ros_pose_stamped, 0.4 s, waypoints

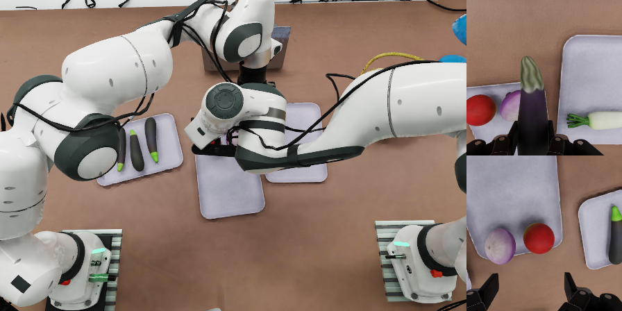R 344 94 183, 25 12 -96, 3 99 13, 80. L 427 -17 166, -30 1 -96, -1 -100 0, 37. Camera -28 45 1025, 32 0 -95, -2 -100 0
right_pose: {position: {x: 0.3443, y: 0.0943, z: 0.1835}, orientation: {x: 0.022, y: 0.990, z: 0.063, w: 0.127}}
right_gripper: {position: 0.0799}
left_pose: {position: {x: 0.4266, y: -0.0171, z: 0.1660}, orientation: {x: -0.989, y: 0.003, z: 0.150, w: 0.003}}
left_gripper: {position: 0.0371}

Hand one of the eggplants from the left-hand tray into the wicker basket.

right_pose: {position: {x: 0.3652, y: -0.0041, z: 0.2201}, orientation: {x: 0.005, y: 0.988, z: 0.003, w: 0.152}}
right_gripper: {position: 0.0806}
left_pose: {position: {x: 0.4263, y: -0.0163, z: 0.1645}, orientation: {x: -0.988, y: 0.002, z: 0.151, w: 0.004}}
left_gripper: {position: 0.0003}
